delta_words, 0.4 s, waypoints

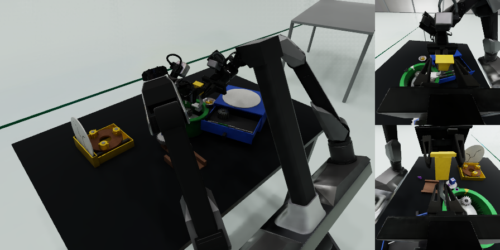R 53 484 854, -66 23 -72, -74 1 68, 10. L 33 438 840, 66 12 74, 74 1 -67, 45. Camera 694, 0 59 81, 100 0 0

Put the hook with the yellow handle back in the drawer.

R right 34 up 6 away 28 tipaway 3 cw 11 tipright 14 close 10 L right 0 open 1
